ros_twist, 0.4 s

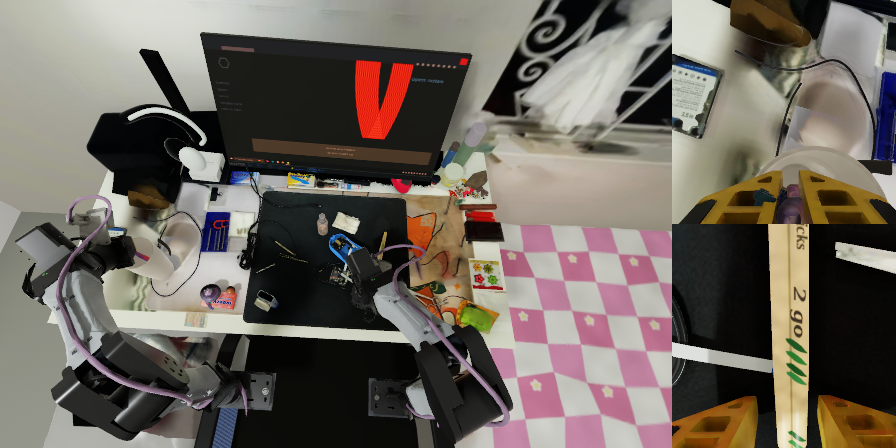R 233 -113 13, 14 -3 -99, -23 -97 0, 29. L 295 479 171, 62 15 -77, 28 -96 4, 8. Camera 46 -19 901, 41 1 -91, 5 -100 2

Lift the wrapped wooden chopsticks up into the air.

right_twist: {linear: {x: 0.000, y: 0.000, z: 0.000}, angular: {x: 0.00, y: 0.00, z: 0.00}}
right_gripper: {position: 0.028}
left_twist: {linear: {x: -0.038, y: -0.032, z: 0.045}, angular: {x: -0.06, y: 0.05, z: -0.05}}
left_gripper: {position: 0.038}
